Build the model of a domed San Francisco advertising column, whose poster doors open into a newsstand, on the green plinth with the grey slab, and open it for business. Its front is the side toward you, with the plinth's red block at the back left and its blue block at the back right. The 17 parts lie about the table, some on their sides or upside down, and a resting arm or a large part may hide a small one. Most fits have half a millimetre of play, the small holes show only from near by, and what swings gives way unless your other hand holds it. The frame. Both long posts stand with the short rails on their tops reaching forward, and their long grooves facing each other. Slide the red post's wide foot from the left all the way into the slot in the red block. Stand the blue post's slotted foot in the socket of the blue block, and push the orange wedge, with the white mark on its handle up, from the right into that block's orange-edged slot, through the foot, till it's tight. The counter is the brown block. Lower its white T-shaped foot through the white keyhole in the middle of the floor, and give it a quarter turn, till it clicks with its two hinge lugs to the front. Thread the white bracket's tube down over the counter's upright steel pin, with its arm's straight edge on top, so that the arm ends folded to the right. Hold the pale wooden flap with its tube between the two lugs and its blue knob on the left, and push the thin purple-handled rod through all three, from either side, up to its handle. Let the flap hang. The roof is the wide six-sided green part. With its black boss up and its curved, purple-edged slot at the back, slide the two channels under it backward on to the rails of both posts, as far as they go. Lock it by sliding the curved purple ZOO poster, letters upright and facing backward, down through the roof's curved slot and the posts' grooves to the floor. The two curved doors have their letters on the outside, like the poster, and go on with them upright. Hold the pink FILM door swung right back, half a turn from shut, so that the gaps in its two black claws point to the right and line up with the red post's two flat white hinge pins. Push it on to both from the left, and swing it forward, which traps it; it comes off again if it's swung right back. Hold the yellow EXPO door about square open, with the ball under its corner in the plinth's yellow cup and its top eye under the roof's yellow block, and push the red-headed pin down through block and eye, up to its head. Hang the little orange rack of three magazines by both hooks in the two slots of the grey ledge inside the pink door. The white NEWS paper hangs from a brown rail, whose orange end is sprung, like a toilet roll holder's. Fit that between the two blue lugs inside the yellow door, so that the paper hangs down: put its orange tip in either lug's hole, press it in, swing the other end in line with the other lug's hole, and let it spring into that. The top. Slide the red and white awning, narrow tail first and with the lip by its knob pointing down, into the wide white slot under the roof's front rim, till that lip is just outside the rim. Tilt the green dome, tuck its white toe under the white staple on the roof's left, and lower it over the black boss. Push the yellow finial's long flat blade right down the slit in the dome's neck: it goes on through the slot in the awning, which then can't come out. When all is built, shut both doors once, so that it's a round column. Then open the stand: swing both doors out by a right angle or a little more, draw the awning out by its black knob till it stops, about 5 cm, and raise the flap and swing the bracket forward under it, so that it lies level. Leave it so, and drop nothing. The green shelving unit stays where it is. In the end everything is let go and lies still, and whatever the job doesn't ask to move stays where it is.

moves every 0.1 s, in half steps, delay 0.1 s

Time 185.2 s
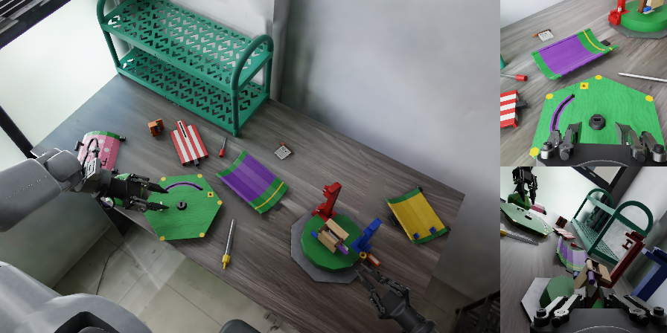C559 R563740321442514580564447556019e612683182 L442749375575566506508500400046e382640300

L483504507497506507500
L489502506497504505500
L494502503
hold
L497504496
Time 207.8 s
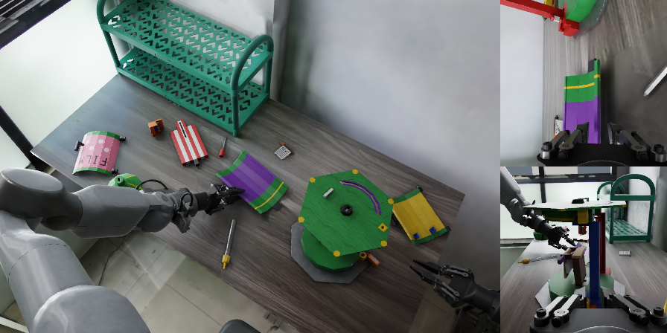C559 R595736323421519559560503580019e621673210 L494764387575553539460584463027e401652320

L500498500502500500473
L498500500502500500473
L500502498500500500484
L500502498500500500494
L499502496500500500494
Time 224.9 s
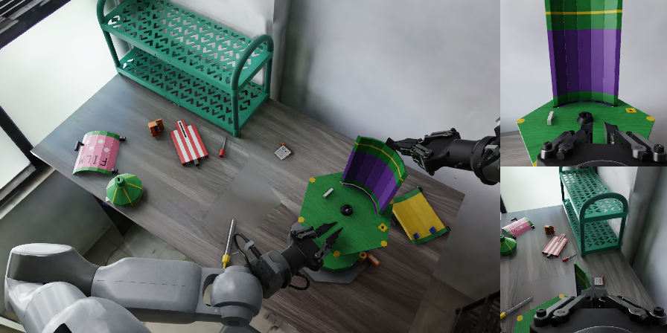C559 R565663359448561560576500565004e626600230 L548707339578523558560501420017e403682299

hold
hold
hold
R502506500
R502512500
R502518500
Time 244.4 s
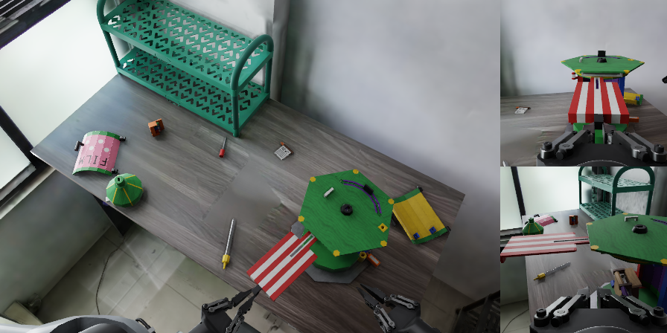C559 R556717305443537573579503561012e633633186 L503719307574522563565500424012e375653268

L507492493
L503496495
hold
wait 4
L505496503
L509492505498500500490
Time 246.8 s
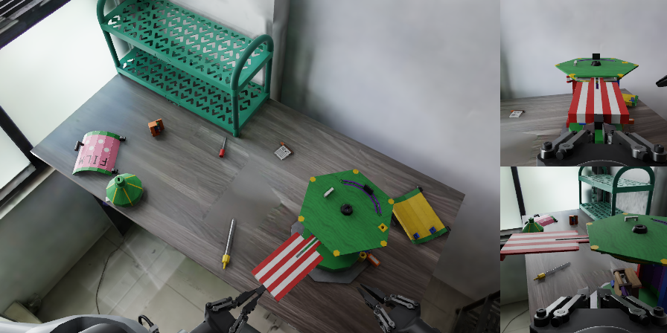C559 R556717305443537573579503561012e633633186 L506718307575523562563500423012e375653269

L509500509
L509500509
L511500508
L511498506
L511498506
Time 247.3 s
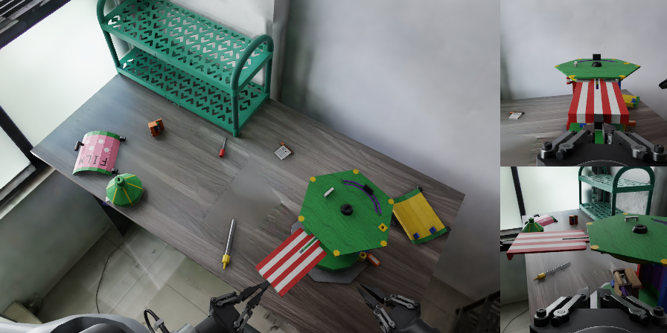C559 R556717305443537573579503561012e633633186 L508717309575523562563501423012e376655269

L511500508
L509500509
L509500507
L511500508
L511500508
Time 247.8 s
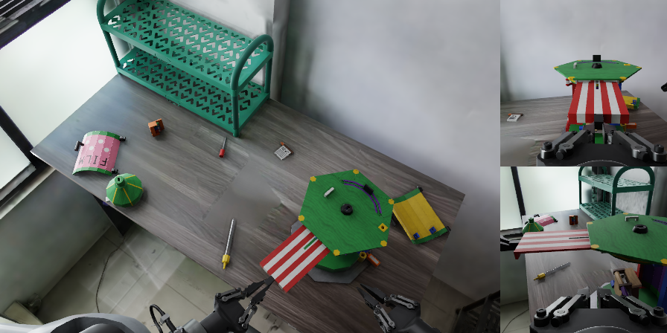C559 R556717305443537573579503561012e633633186 L510717311575523562563500423012e376657268

L509500509
L509500509
L509500507
L511500506
L511502508
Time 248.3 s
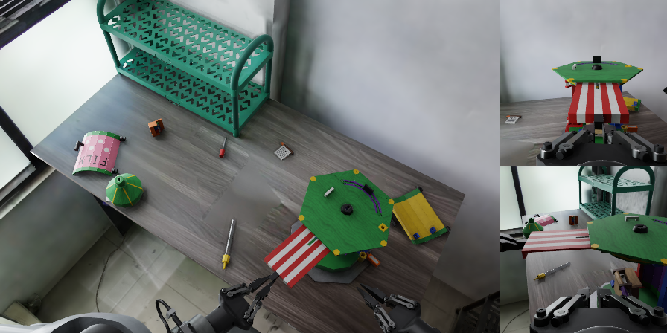C559 R556717305443537573579503561012e633633186 L513717313575523562563500423012e377660268

L509502509
L509500509
L511500508
L511500506
L509500507
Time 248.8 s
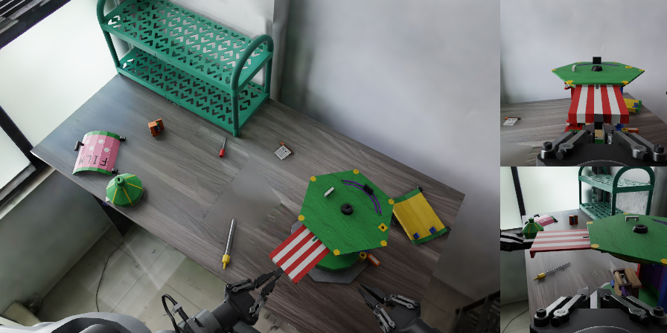C559 R556717305443537573579503561012e633633186 L515717316575523562563500423012e379663268

L511502508
L511502508
L509500509
L509500509
L509500509
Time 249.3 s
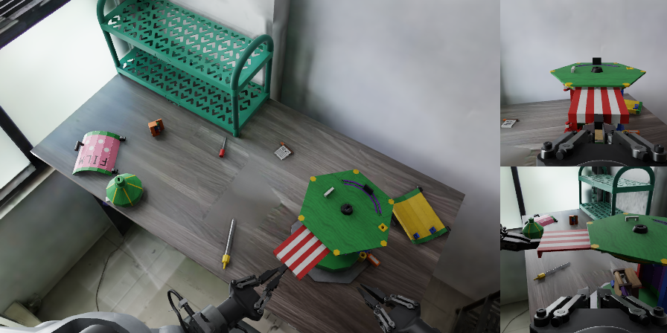C559 R556717305443537573579503561012e633633186 L518717318575523562563500423012e380666267

L511500508
L511502508
L511500506
L509500509
L511500508
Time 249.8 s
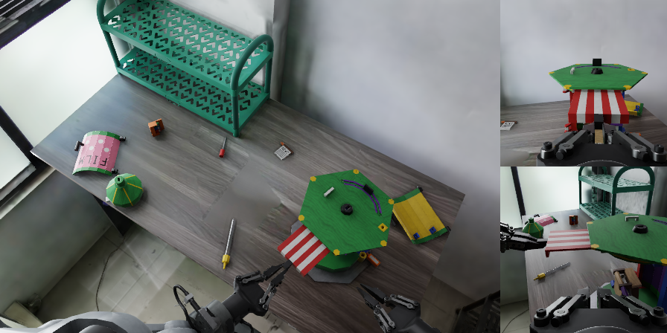C559 R556717305443537573579503561012e633633186 L520717320575523562563500423012e382669267

L511500508e508516489
L511500508
L510500511
L509500509
L509500509
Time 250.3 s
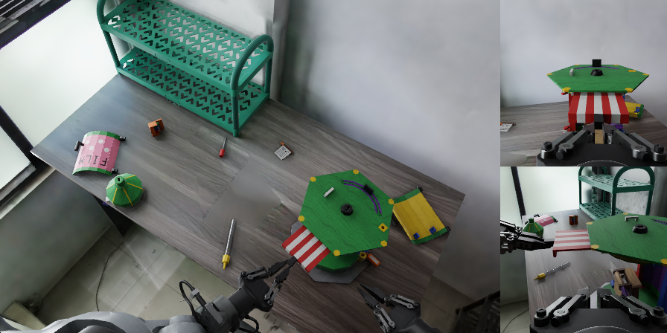C559 R556717305443537573579503561012e633633186 L522717322575523562563500423012e383672266

L511500508
L511500508
L511500508
L511500508
L509500509
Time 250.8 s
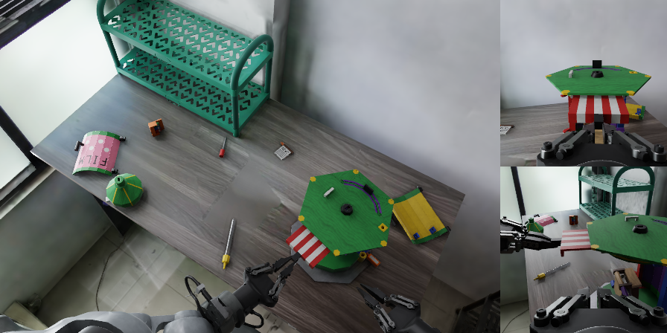C559 R556717305443537573579503561012e633633186 L525717325575523562563500423012e385675266

L509500509
L511500508
L511500508
L511500508
L511500508
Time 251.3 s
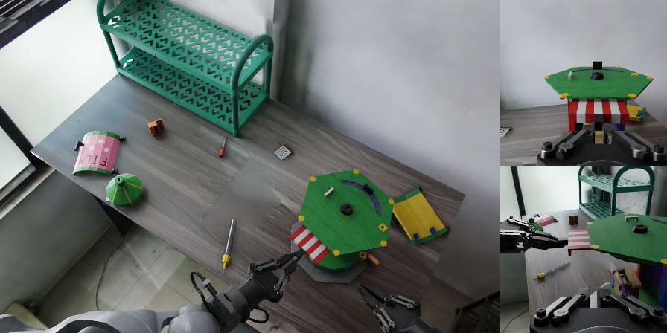C559 R556717305443537573579503561012e633633186 L528717327575523562563500423012e387678267

L511500508
L511500508
L511500508
L509500507
L511500508
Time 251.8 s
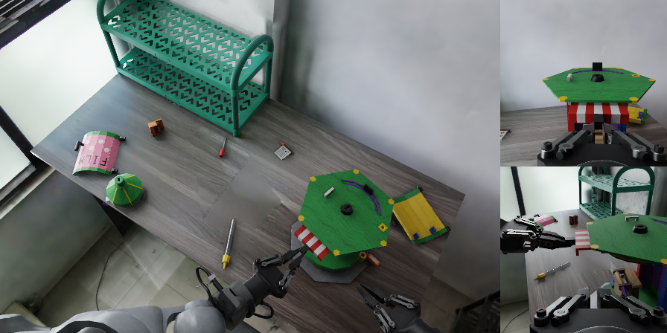C559 R556717305443537573579503561012e633633186 L530717329575523562563500423012e389680267

L512500510
L511500508
L511500508
L511500508
L511500508
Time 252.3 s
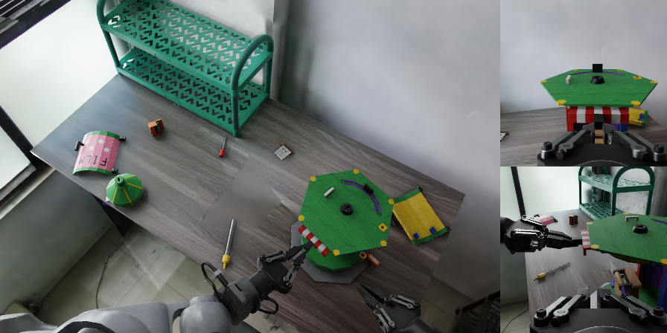C559 R556717305443537573579503561012e633633186 L532717331575523562563500423012e392683268

L507500503
hold
hold
hold
L502500500500500498514
L500500500500500498511
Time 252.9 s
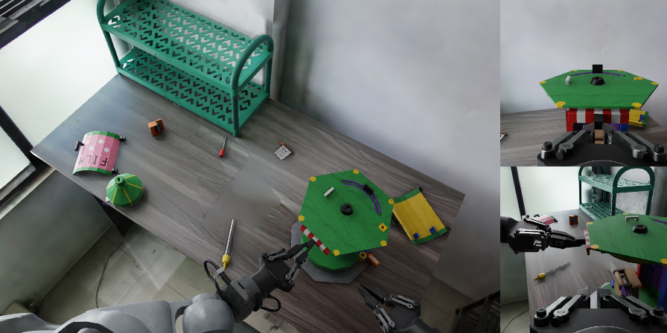C559 R556717305443537573579503561012e633633186 L533717332575522562563500423013e392684268

L500502500500500500509
L498504500
L498504498
L500506498
L500506498
L498506498
L498506500
L498506500
L498506500
L498506498
L498506498
L500504498
L500504500
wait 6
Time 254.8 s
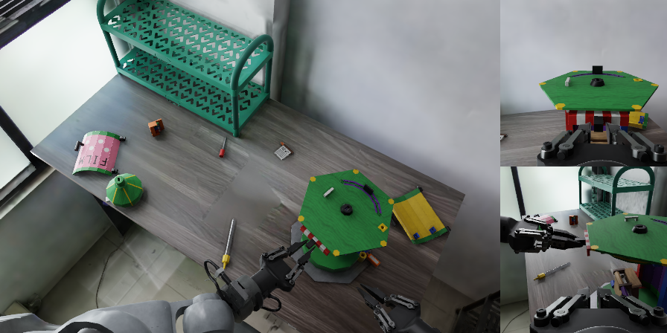C559 R556717305443537573579503561012e633633186 L533717332575522562563500423021e391682268

hold
L478494479
L455486461
L464488463
L457494487500502500521
L438496504502502500521
L432504507503502504515
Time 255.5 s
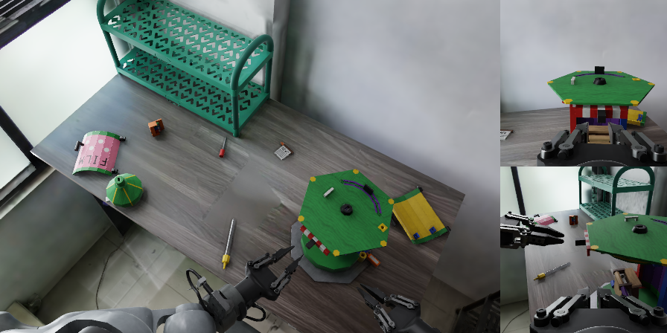C559 R556717305443537573579503561012e633633186 L524715327576522562563500423033e384673269

L438506516507512505500
L439508526513520506500
L444514531516518510500e480414552
L444518527518522509500e491414556
L438514530522528509500
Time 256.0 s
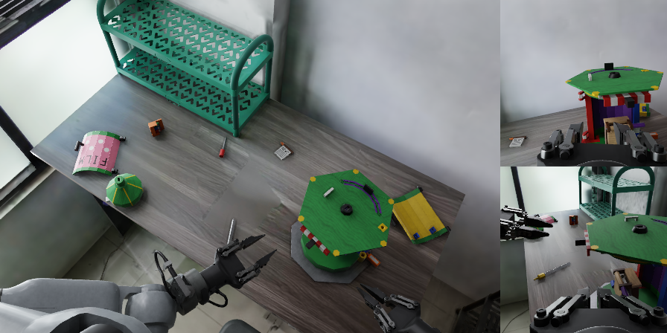C559 R556717305443537573579503561012e633633186 L509716333582519554553509416043e377649281

L435518535525530514500
L436520533523530517500
L438520530521530517500e481476460
L433518535521530519500e469504424
L428512546522526521500
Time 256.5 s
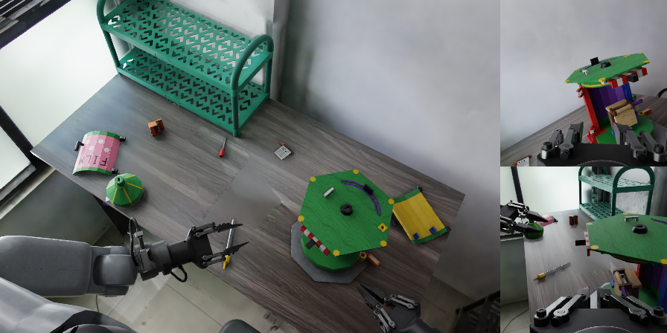C559 R556717305443537573579503561012e633633186 L493720340593521530522533408043e376631290

L434510545520524521500
L434512541518524523500
L433512539518526523500
L434510543518524525500e495508483
L434514541517522530500e495510485
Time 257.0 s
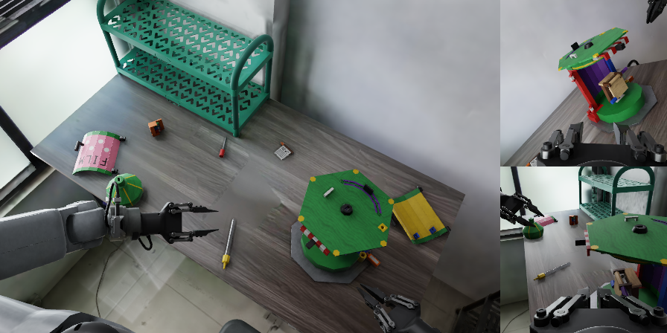C559 R556717305443537573579503561012e633633186 L479722348593535513494548412043e374631283

L436508545515518530500
L438506542513518530500
L437510538511518533500
L437512538511518533500
L439508538509516533500
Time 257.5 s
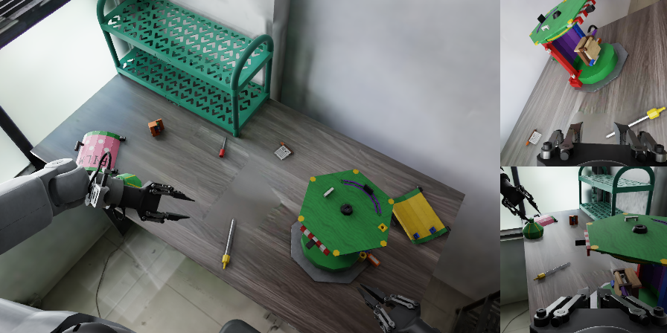C559 R556717305443537573579503561012e633633186 L462726357580559503465551422043e374632282

L437510537508514535500e504506510
L439510538506512538500e504506514
L442506542506510538500
L444504541506508538500
L442506540504506538500
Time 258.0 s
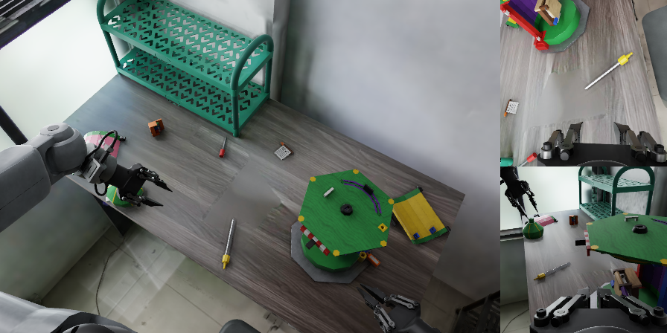C559 R556717305443537573579503561012e633633186 L445729366556583498441539430043e375632286

L441508538502504536500
L441508538500504538500
L439510534498500539500
L441510536498498539500
L437512535496498537500
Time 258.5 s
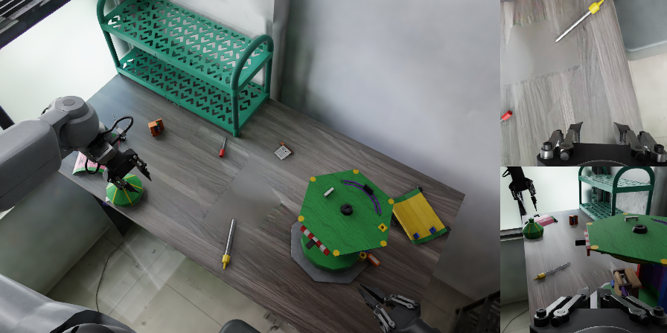C559 R556717305443537573579503561012e633633186 L429732375524597498430516431043e378631295

L441510534495498533500
L454508526498498525500
L463508520498498512500
L464510516499500506500
L464508516499500506500
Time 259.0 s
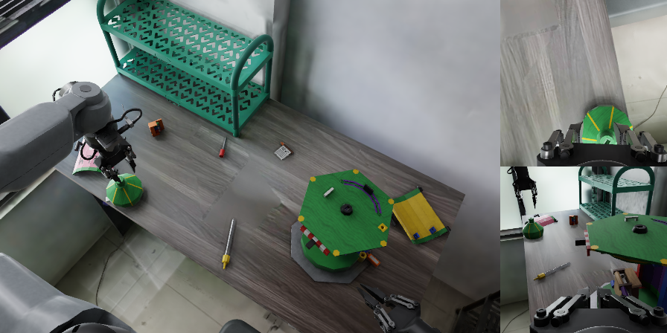C559 R556717305443537573579503561012e633633186 L416734383503600496429499429043e383629303

L472508513
L480506511
L483506507499500504500
L485504506
L489504506
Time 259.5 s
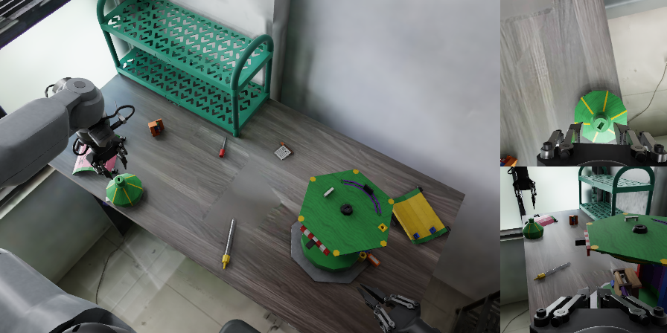C559 R556717305443537573579503561012e633633186 L411735386501600496430497429043e384629305

L485506505
L487506506499500504500
L490504504
hold
L498502498
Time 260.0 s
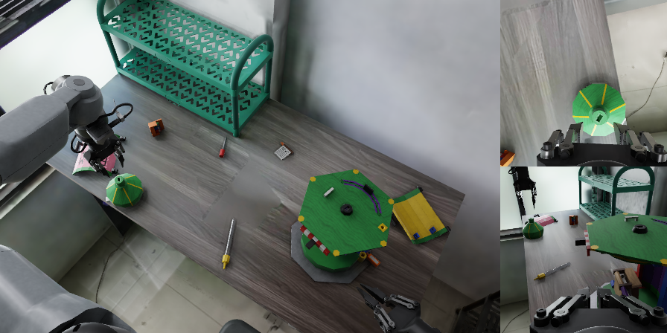C559 R556717305443537573579503561012e633633186 L409735387499600495430496429043e385629307

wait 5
L498524498
L498542498500502502500
L493546497
L496536499
L496524499
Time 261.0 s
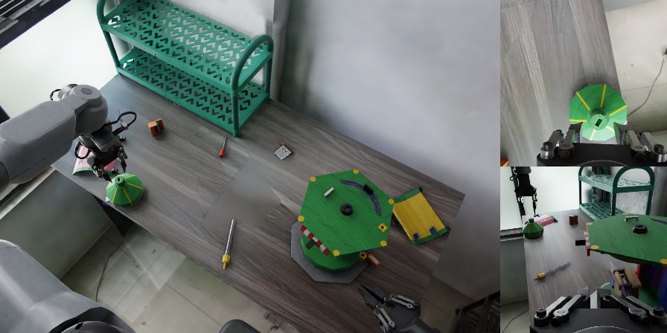C559 R556717305443537573579503561012e633633186 L408743387498600495429495430043e386629309

L498518498
L500516500
L500516500
L500516500
L500516500
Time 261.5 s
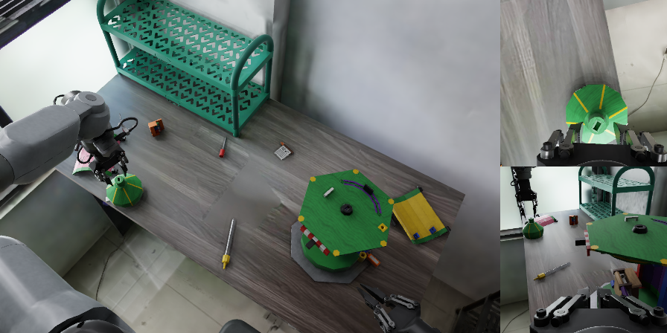C559 R556717305443537573579503561012e633633186 L408747387497600495429495430043e388629311

L500516500
L500512500
L500506500
hold
hold
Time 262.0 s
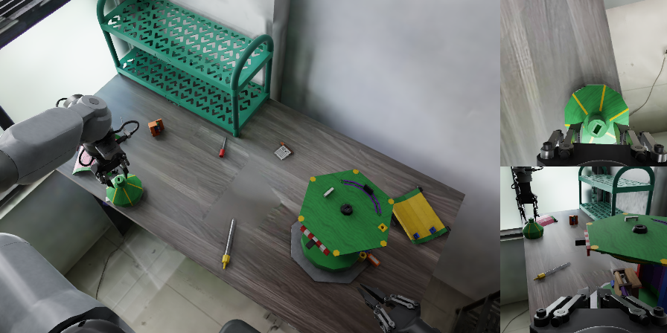C559 R556717305443537573579503561012e633633186 L408750387497600495429495430043e389629313

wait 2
L500500500502500500460
L500500500502500500460
L500500498500500500469
L500500498500500500477
L500500500500500500477
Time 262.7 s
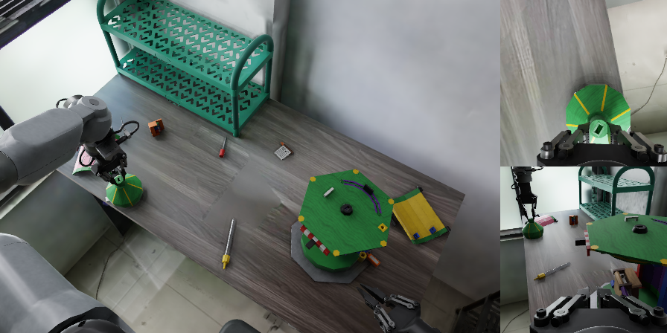C559 R556717305443537573579503561012e633633186 L408750387498600496429496429024e388629312

L500500498500500500477
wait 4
L500458500
L502418500
L508436511
L514476512
L505496503
L501496504
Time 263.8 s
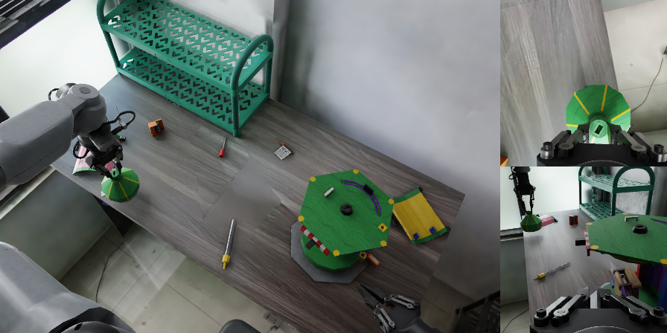C559 R556717305443537573579503561012e633633186 L408740387497600496429495429024e385629308

L501496504
L501496504
L501496504
L501496504
L501498504
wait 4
L528484499499502496490
L554470497498504490490
L573462498498506488490
L544476497499506492490
L546476497499506492490
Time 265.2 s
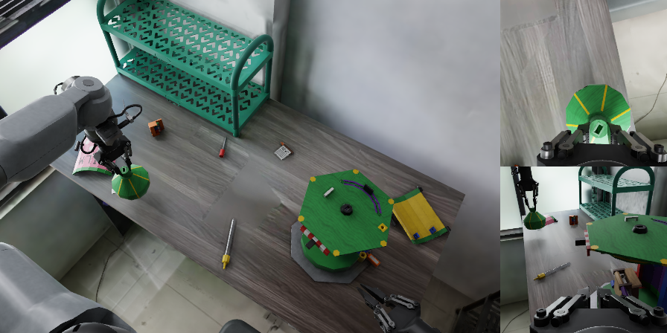C559 R556717305443537573579503561012e633633186 L418734386503600494427499432024e385629308

L558470495498506490490
L570462497498506488490
L546476499499504492490
L546476499499506492490
L556470495498506490490
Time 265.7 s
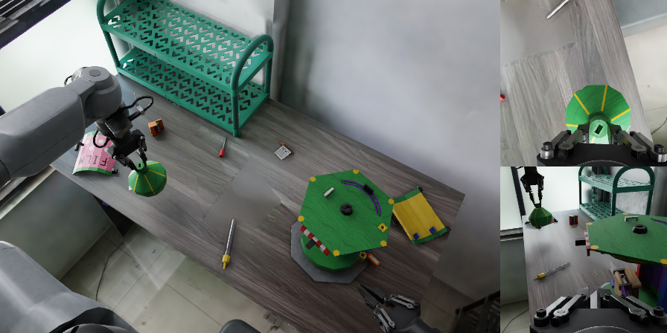C559 R556717305443537573579503561012e633633186 L429728385510599492424503435024e386628309

L572460496498508488490
L548474498499506494490
L546476499499506494490
L556472493498506490490
L572462496498508488490
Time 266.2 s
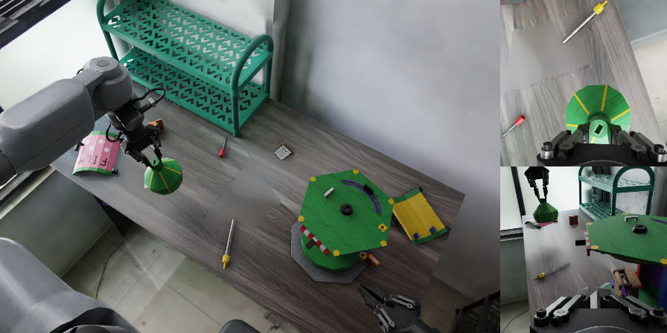C559 R556717305443537573579503561012e633633186 L441721384517598490422507438024e387628311

L546476497499506492490
L548478496499506492490
L558476493499506492490
L576470492498510490490
L550480494499506492490
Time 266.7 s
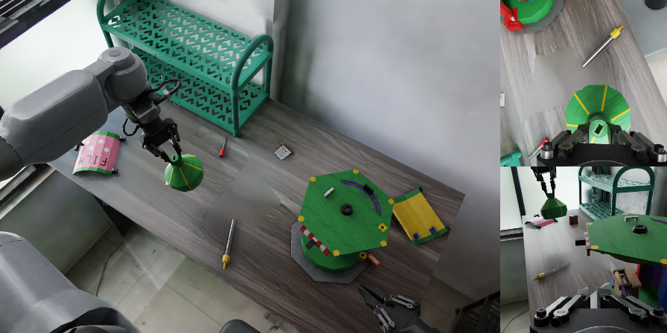C559 R556717305443537573579503561012e633633186 L456715383524596488419512442024e390627314

L545484493499506494490
L559484490499508492490
L579478489498512490490
L552484494499508492490
L549488492499508494490
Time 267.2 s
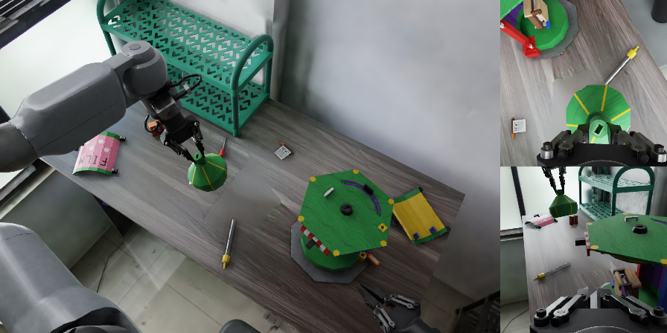C559 R556717305443537573579503561012e633633186 L471710381530594484416518448024e394625319

L561486490499510492490e522480521
L579482487498512490490e527476526
L545488491499508494490
L545490489499506494490
L559488488499508492490
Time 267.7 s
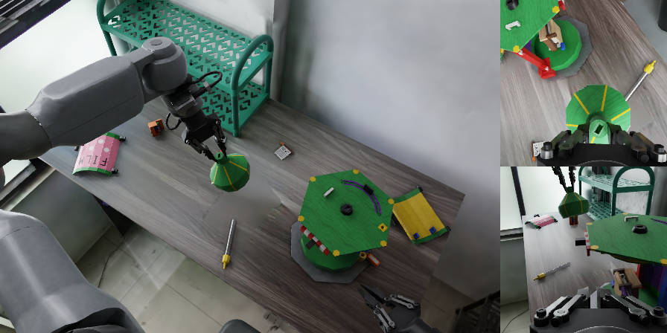C559 R556717305443537573579503561012e633633186 L483707379534592482414522454024e399622323

L577484486498512490490
L549490488499508494490
L545488489499508496490
L558484485499510494490
L576478482499514492490
